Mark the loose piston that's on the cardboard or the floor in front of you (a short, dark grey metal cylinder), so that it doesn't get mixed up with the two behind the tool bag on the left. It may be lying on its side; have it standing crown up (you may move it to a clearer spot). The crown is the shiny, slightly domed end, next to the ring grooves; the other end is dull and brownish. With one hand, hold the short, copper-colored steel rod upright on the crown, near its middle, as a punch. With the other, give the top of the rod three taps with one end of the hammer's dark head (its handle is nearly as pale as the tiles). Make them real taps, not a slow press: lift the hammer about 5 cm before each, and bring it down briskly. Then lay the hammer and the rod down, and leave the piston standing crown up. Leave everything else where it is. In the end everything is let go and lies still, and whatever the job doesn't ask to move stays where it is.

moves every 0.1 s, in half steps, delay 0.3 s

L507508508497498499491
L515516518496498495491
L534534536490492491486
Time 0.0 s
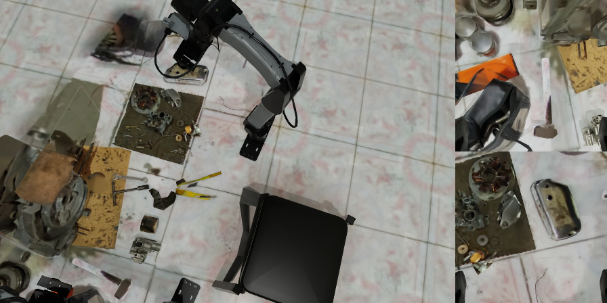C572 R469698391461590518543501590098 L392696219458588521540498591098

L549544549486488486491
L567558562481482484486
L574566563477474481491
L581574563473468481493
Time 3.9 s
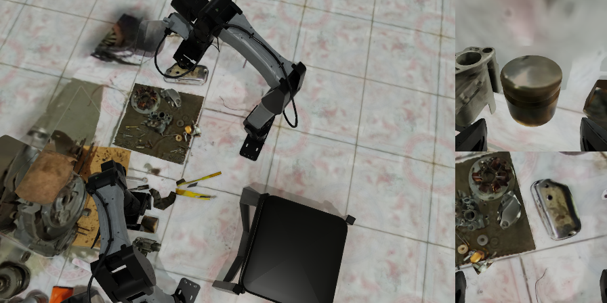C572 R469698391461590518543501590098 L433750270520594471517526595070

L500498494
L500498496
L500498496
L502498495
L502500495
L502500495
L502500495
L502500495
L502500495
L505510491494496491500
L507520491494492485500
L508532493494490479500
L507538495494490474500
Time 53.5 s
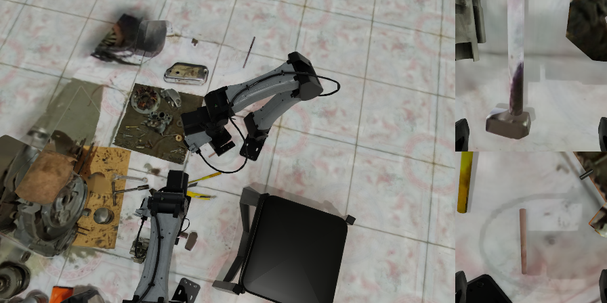C572 R486745336491599492440501580097 L457742269483598492522511597097

L500496478491500499500
L500496485494498500500
L501496487
L501496487
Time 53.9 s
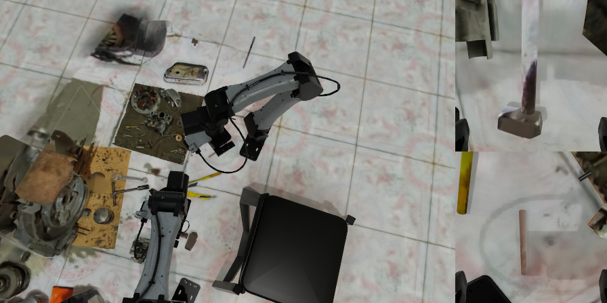C572 R486745336491599492440501580097 L457743266483598486522518596097

L499496487
L499496487
L500496489
L501496491
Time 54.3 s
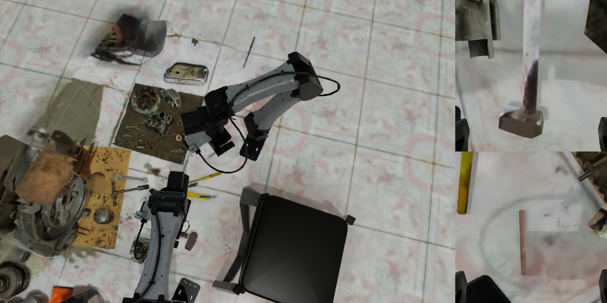C572 R486745336491599492440501580097 L457743266483597486522518596097

L500498494
L500498494
L500498494
L500498494
L500498494
L500496494
L500498494
L500498496
hold
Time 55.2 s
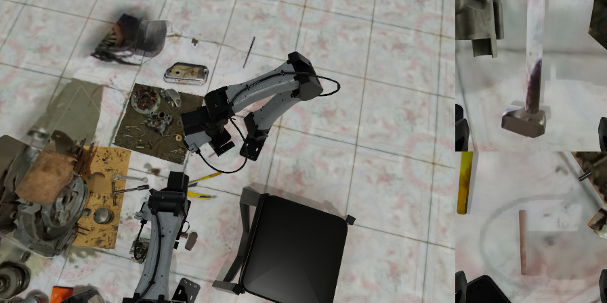C572 R486745336491599492440501580097 L457743265483597484522519596097

hold
hold
hold
hold
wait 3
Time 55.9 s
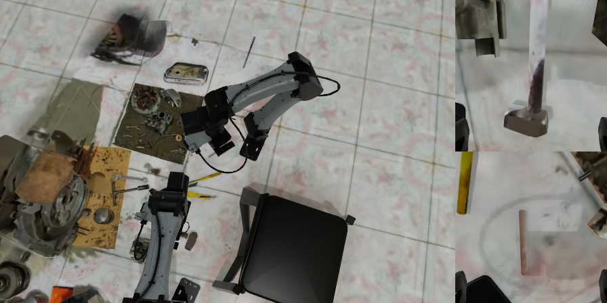C572 R486745336491599492440501580097 L457743264483597484521520596097

hold
hold
hold
hold
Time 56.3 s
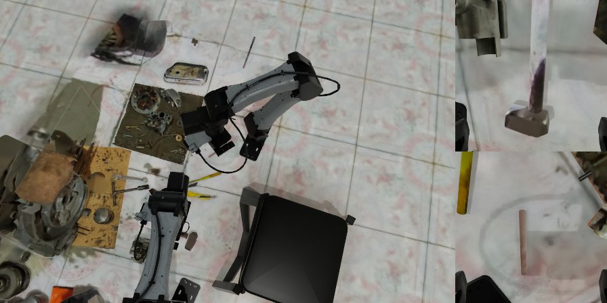C572 R486745336491599492440501580097 L457742264483597483521520596097

hold
hold
hold
hold
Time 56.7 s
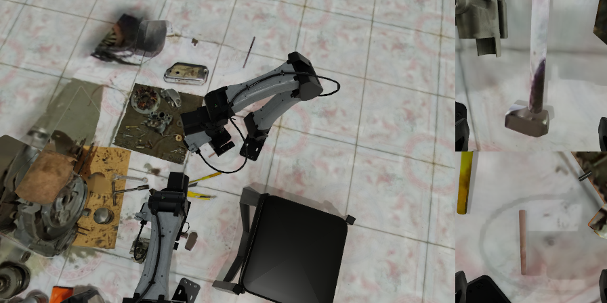C572 R486745336491599492440501580097 L457742264483597483521520596097

done
